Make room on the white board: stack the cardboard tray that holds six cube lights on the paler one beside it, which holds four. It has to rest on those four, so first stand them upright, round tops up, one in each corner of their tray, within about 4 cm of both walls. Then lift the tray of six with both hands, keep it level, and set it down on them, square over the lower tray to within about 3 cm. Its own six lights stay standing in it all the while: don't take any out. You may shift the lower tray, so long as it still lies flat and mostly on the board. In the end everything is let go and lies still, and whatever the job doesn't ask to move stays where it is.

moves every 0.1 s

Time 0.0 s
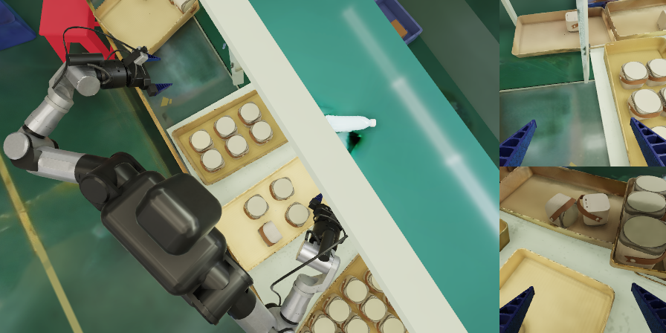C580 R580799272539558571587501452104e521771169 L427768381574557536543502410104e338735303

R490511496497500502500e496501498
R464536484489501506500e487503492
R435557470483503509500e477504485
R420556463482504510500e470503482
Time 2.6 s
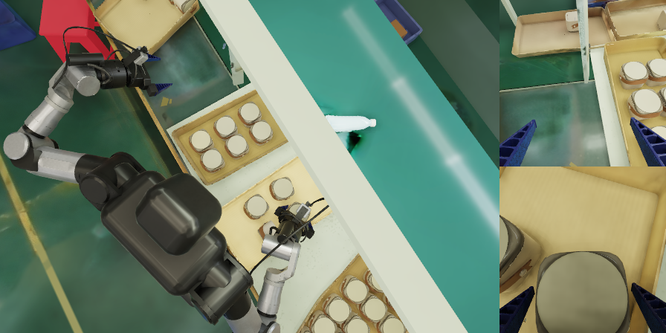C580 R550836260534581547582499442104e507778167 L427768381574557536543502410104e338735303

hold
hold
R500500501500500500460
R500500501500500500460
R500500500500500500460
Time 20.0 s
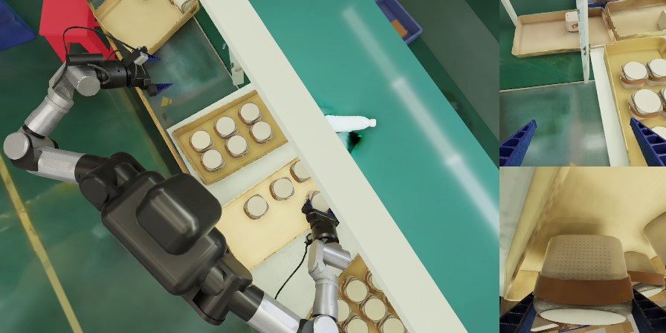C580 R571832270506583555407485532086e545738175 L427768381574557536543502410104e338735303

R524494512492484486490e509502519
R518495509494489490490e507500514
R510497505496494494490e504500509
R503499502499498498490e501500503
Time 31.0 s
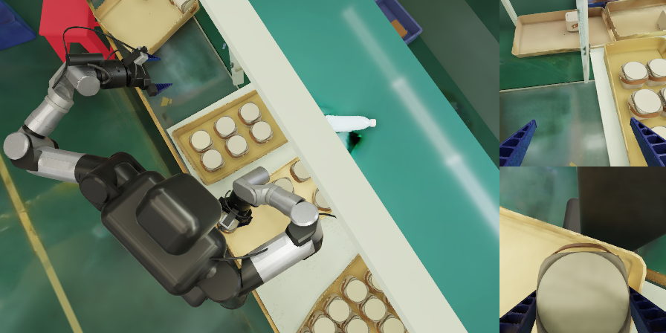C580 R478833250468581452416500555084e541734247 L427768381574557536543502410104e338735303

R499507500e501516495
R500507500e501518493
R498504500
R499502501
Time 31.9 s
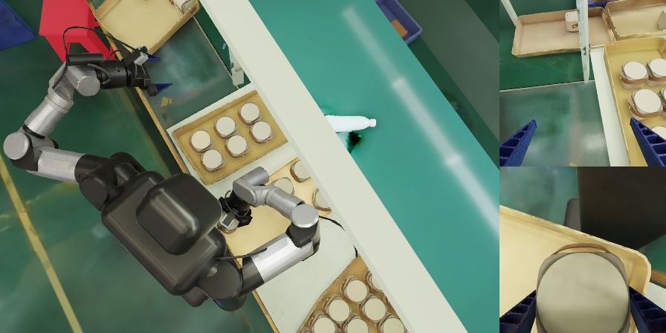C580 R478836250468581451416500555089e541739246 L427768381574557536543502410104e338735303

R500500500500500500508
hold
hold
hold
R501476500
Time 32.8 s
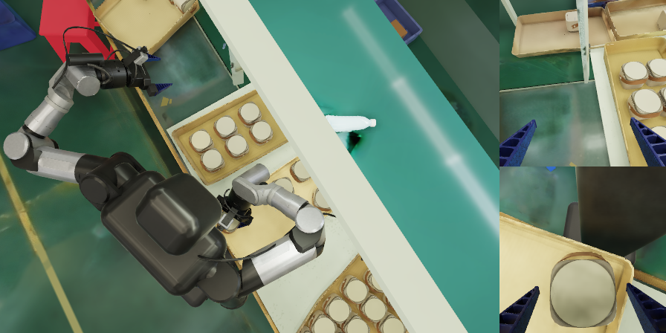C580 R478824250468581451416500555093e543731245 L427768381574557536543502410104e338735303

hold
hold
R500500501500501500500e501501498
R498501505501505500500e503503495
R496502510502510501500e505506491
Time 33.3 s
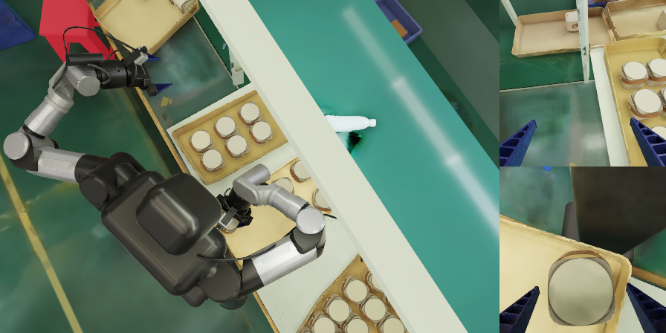C580 R478824251467581452418500558093e543732244 L427768381574557536543502410104e338735303

R493502514502514501500e507509486
R493502518502518501500e508512483
R494501522503523501500e509513478
R498501526503527501500e510514473
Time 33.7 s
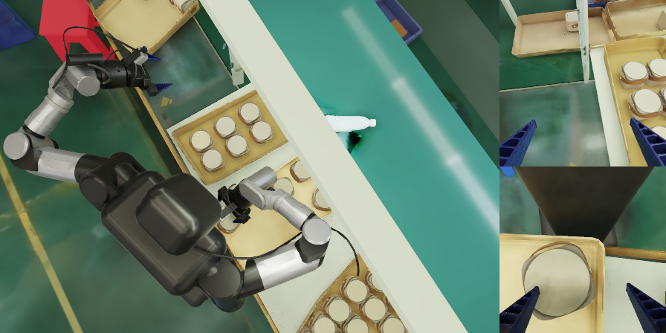C580 R475825260453583469441497581093e547737235 L427768381574557536543502410104e338735303

R502501528503529502500e509515470
R508501529502532502500e509514467
R514500529500534502500e507514465
R521500528500536502500e505513464
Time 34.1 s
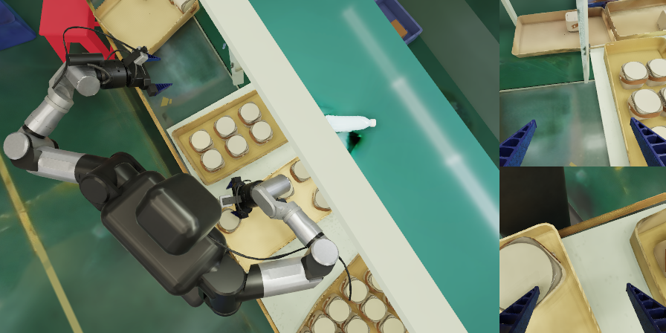C580 R480826273443582497487495599093e550743221 L427768381574557536543502410104e338735303

R528500527500537501500e504510461
R535500522499537502500e502508461
R541500519499537502500e500506461
R546501513498536501500e499503462
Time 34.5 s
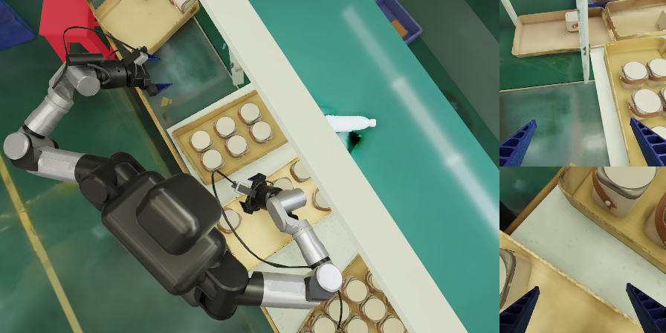C580 R496826282449581527542497591093e551745205 L427768381574557536543502410104e338735303

R547500508499534502500e497500463
R549500503499532502500e496498465
R549499499499530501500e495496468
R546498496499528500500e495494471
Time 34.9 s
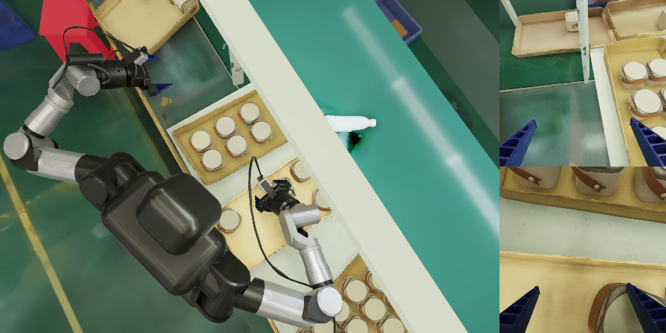C580 R517826284465581546579499561093e550744191 L427768381574557536543502410104e338735303

R542498493499524500500e495492475
R537497492500520501500e495492478
R533497492500518500500e495492481
R527497492500514500500e496493485
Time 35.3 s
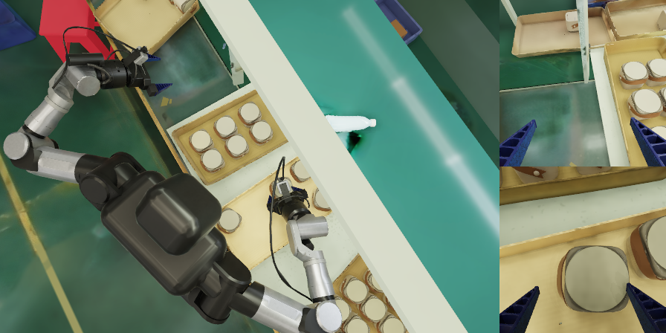C580 R532824281479581554593500536093e548741183 L427768381574557536543502410104e338735303

R517497494501509500500e497495489
R511499496500506500500e498497494
R504500498e499499498
hold
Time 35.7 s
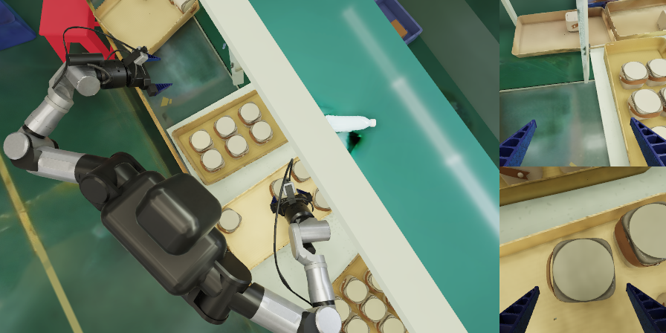C580 R535824280483581556596500529093e547741181 L427768381574557536543502410104e338735303

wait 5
R498510505500499500510
R497518510500498500510
R495519510500498500506
R498510506
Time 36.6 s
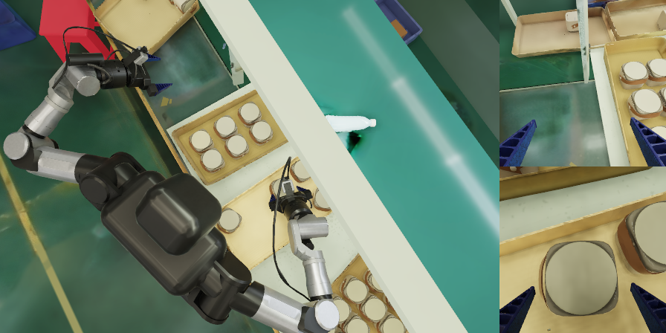C580 R535830282483581556595499531102e547746184 L427768381574557536543502410104e338735303

R497508505500499500500
R497509506
R496509505500498501500
R497507504
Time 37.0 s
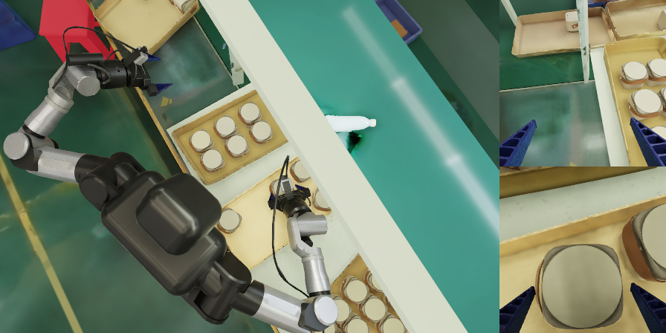C580 R535833284482581555595499532102e547749186 L427768381574557536543502410104e338735303

R498507504
R497506504
R497506505
R497506505500498500500
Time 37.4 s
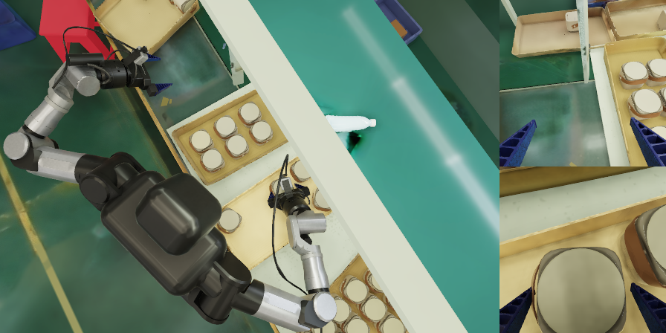C580 R534835286481581555594499533102e546751188 L427768381574557536543502410104e338735303

R498504503
R498501501
R498500501
R497500501
R497500501
R498501500
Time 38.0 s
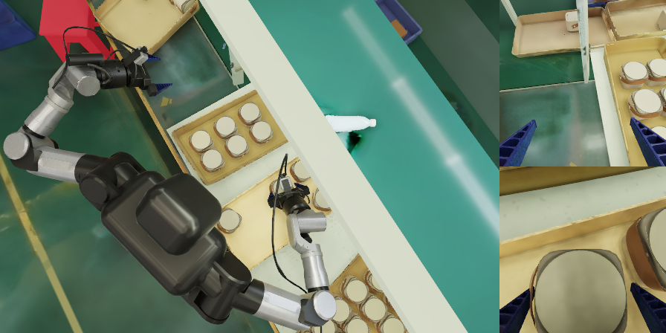C580 R534836286481581555594499534102e546752188 L427768381574557536543502410104e338735303

R498500500
R499500501501500500460
R499500501501500500460
R499501499500500500460
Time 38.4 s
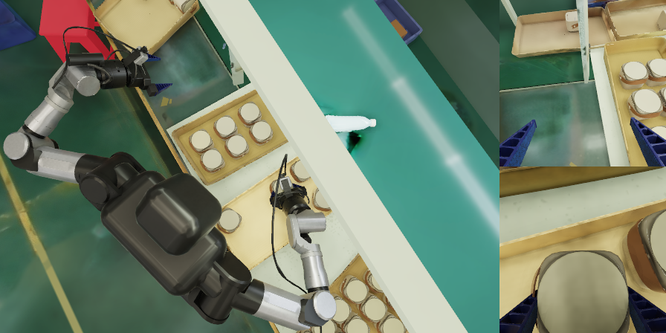C580 R534836287481581555594499534082e546752188 L427768381574557536543502410104e338735303

R500501499500500500460
R500501499500500500460
R500500500500500500460
R500479500
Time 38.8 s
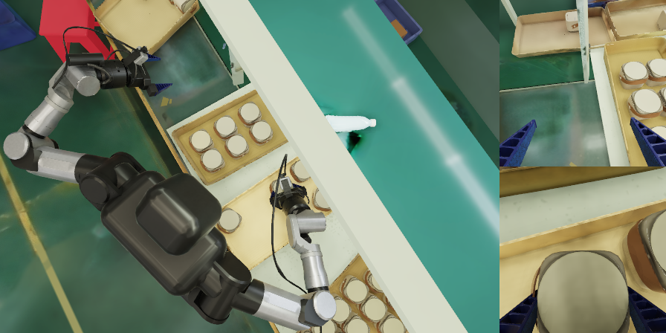C580 R533835286480581555594500534082e547750188 L427768381574557536543502410104e338735303

R500457499
R503443505
R502444505
R501445504
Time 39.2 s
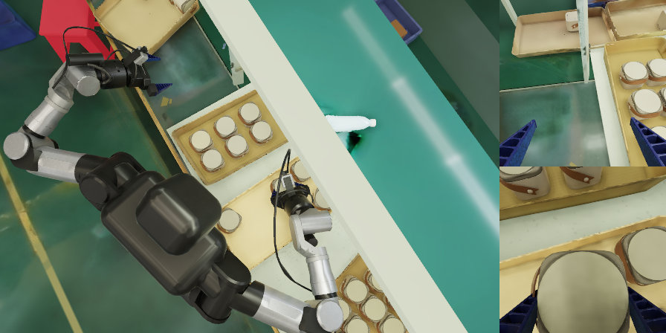C580 R533815285480582554594501534082e549740186 L427768381574557536543502410104e338735303

R501445503
R502466503
R502488504
hold
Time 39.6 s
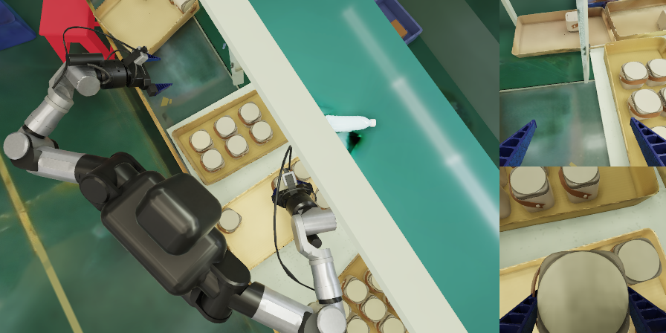C580 R534804286480581555594500534082e550733185 L427768381574557536543502410104e338735303

R500498501
R501498501
R501498502
R501499501
hold
R500500500e500500501
R498503497499497499490e500500501
R495507494498494498490e500501502
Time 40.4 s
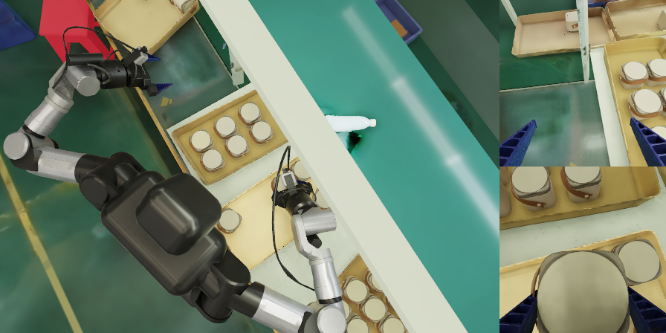C580 R533805285480582554593498537082e550733185 L427768381574557536543502410104e338735303

R492511490497491497490e501501502
R489514487496488497490e501501502
R486517484496485496490e501502502
R484519481496483496490e500502502
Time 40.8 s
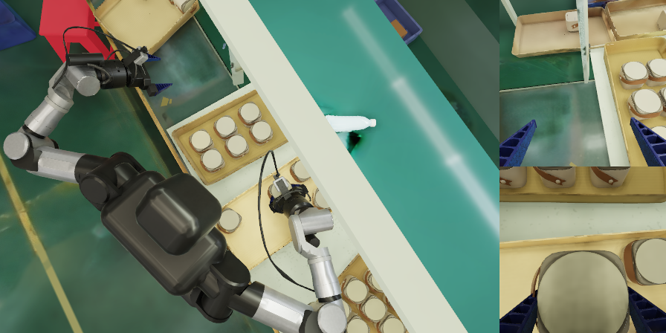C580 R529811280475586545584495554082e550734186 L427768381574557536543502410104e338735303

R482520478495481497490e501502503
R481521475495479497490e501503503
R481521473495477497490e501503503
R479520470495475498490e501503503
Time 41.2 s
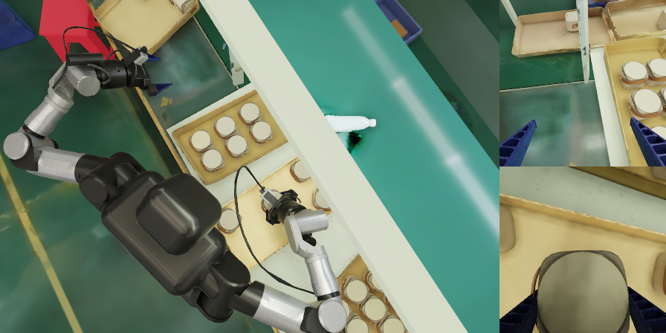C580 R522819269468590530561496579082e550734187 L427768381574557536543502410104e338735303

R478519469496474499490e501502503
R478519467496474500490e501502503
R478517465496474501490e501503503
R478515464496473502490e501503503
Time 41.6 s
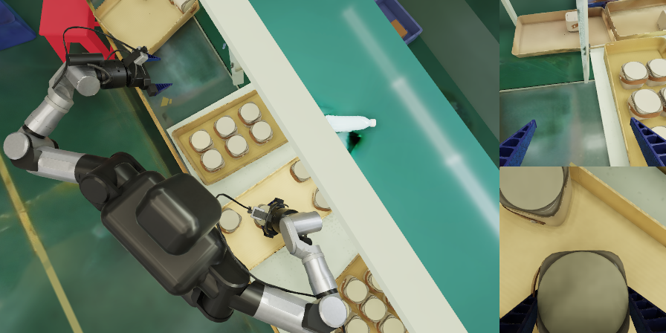C580 R513826255460591511525500597082e551735188 L427768381574557536543502410104e338735303

R479513463496473503490e501502504
R480511464497474504490e501502503
R482509464498475505490e500502502
R482507465498476505490e500502502
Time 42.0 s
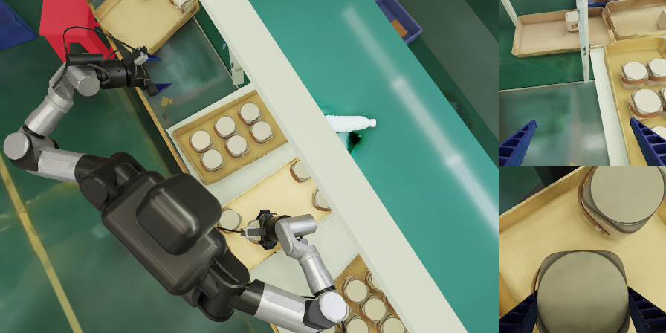C580 R506831240455589491486503599082e551736189 L427768381574557536543502410104e338735303

R484505466497478506490e501502503
R485504469498479506490e501502503
R488503472499482506490e500501502
R489501474499484506490e500501502
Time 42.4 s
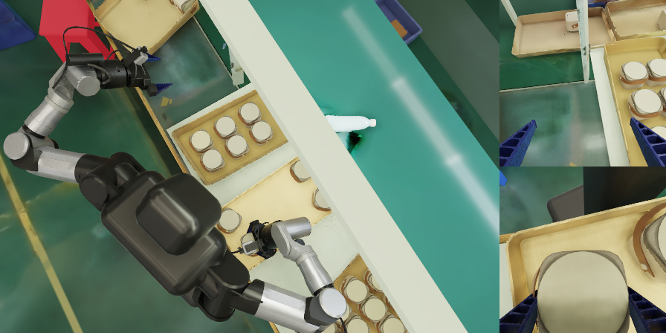C580 R501832228452585476457501590082e551736190 L427768381574557536543502410104e338735303

R491500477498487505490e500501502
R492500482498489505490e500501502
R494500487499492504490e500501502
R497500492499496502490e500500500
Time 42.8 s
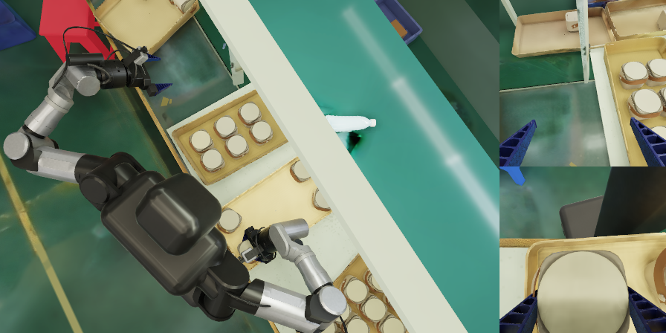C580 R498832222452582468445500583082e551737191 L427768381574557536543502410104e338735303

R498500495e500500500
R499499497
R499499498
R499500498
R499500498
R499500498
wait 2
R499503499
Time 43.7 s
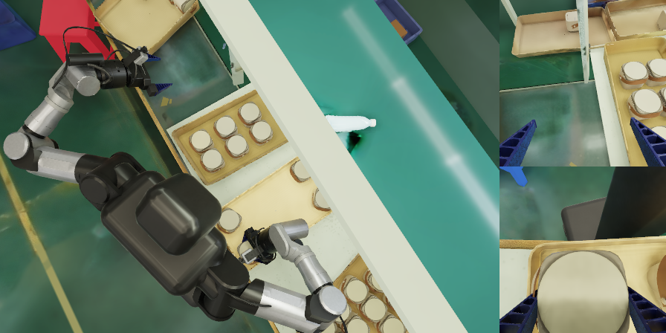C580 R498832221451581467444500583082e551737191 L427768381574557536543502410104e338735303

R499505499
R499507500
R500507500
R500507500
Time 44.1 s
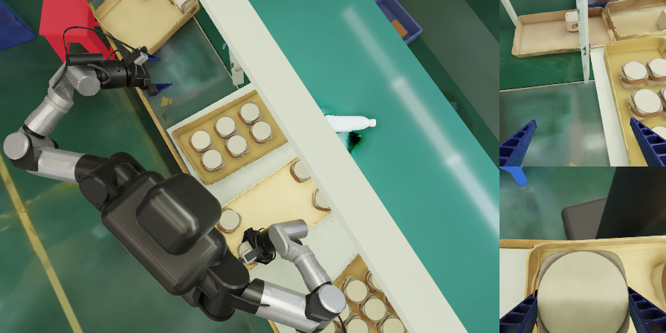C580 R498835221451581467444500583082e551738191 L427768381574557536543502410104e338735303

R500505500
R499502500
hold
hold
hold
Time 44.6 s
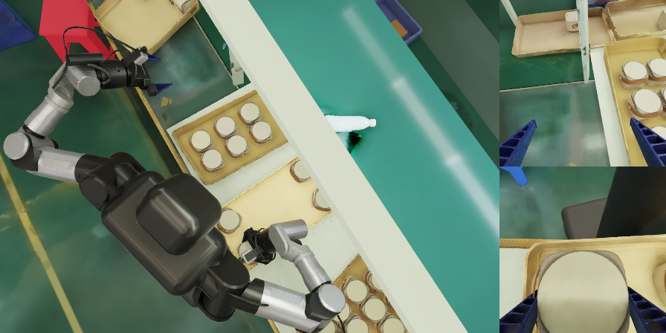C580 R498836221451581467444500583082e551739191 L427768381574557536543502410104e338735303

R500501501501499500514
R500501500500499500512
R499500500500500500510
hold
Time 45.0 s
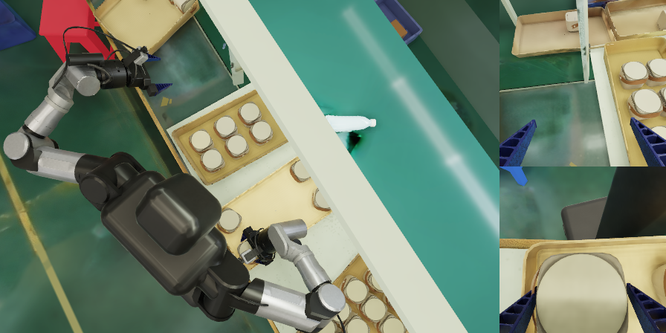C580 R497836221451581467444500583093e551738191 L427768381574557536543502410104e338735303

hold
hold
R501476500
R501452500
R501468503
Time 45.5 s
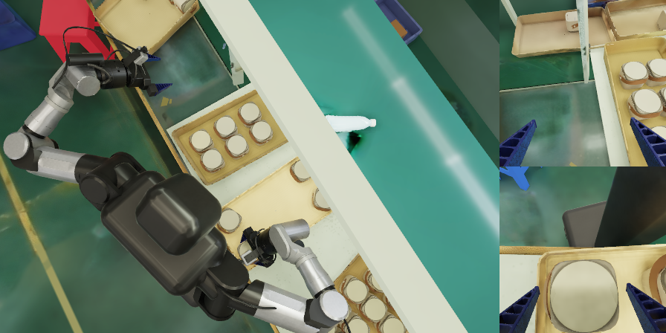C580 R498825221451581467444500583093e551732189 L427768381574557536543502410104e338735303

R501492502
hold
hold
R502501507e501502504
R508506523503501498500e503507513
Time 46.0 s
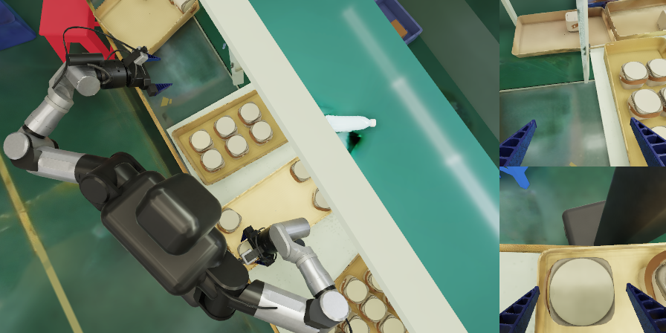C580 R498824223452582468444500583093e552732191 L427768381574557536543502410104e338735303

R514511546506502496500e504513526
R518513567507502495500e505518540
R518511584508502495500e502519552
R515507595509503495500e498516559
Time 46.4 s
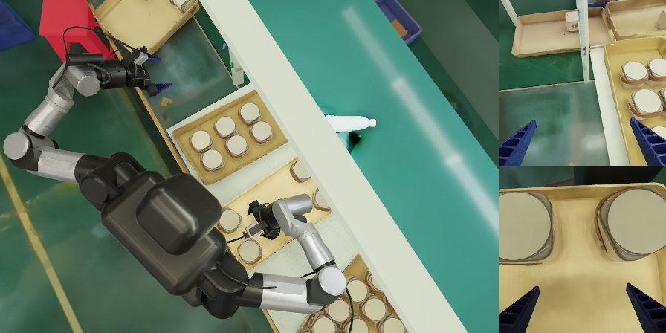C580 R505829252457587478446494584093e552739208 L427768381574557536543502410104e338735303

R509501599510504495500e492512563
R501495598509504495500e486507564
R493490592508504496500e481503563
R487487581507503497500e478499556
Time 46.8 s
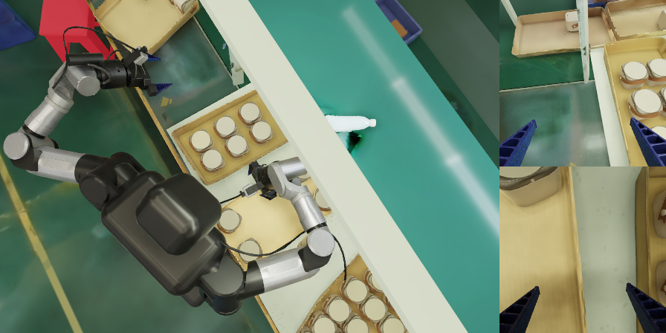C580 R503827291461592491450487585093e547742234 L427768381574557536543502410104e338735303

R485487565506503497500e478497546
R486488547504502498500e481497534
R492492528e487498520
R497497511e495499508
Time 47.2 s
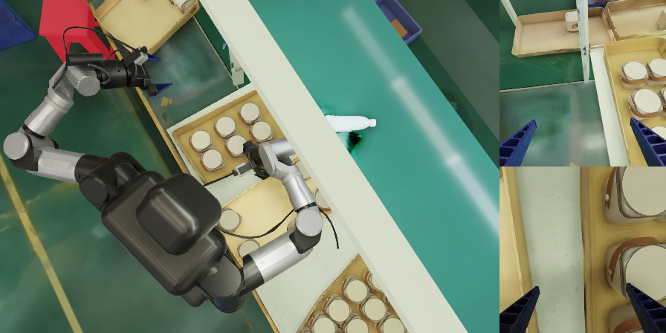C580 R499823308463593496451484586093e540741246 L427768381574557536543502410104e338735303

R499500502
R499500501
hold
hold
